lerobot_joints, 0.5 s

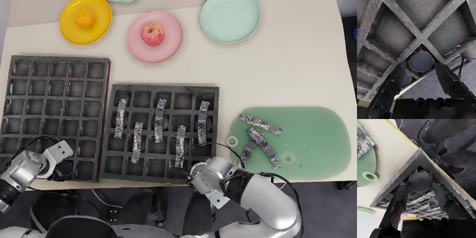R joints -82 -81 81 -36 -56 -53 36, 184 -135 47, 13 12 -98, -66 75 1, 48. L joints -62 96 -70 -20 -46 62 -40, 188 289 34, -1 1 -100, -74 -68 0, 58. Camera 147 -203 867, 22 16 -96, 2 -99 -16
{"right_j1.pos": -82.2, "right_j2.pos": -81.1, "right_j3.pos": 80.9, "right_j4.pos": -36.4, "right_j5.pos": -55.9, "right_j6.pos": -53.0, "right_j7.pos": 35.6, "right_grip.pos": 59, "left_j1.pos": -62.0, "left_j2.pos": 96.4, "left_j3.pos": -70.1, "left_j4.pos": -20.3, "left_j5.pos": -46.3, "left_j6.pos": 62.0, "left_j7.pos": -40.2, "left_grip.pos": 70}

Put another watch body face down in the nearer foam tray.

{"right_j1.pos": -81.1, "right_j2.pos": -80.2, "right_j3.pos": 81.6, "right_j4.pos": -36.6, "right_j5.pos": -57.4, "right_j6.pos": -52.1, "right_j7.pos": 36.1, "right_grip.pos": 77, "left_j1.pos": -61.8, "left_j2.pos": 96.0, "left_j3.pos": -70.2, "left_j4.pos": -20.3, "left_j5.pos": -46.8, "left_j6.pos": 61.8, "left_j7.pos": -39.6, "left_grip.pos": 45}
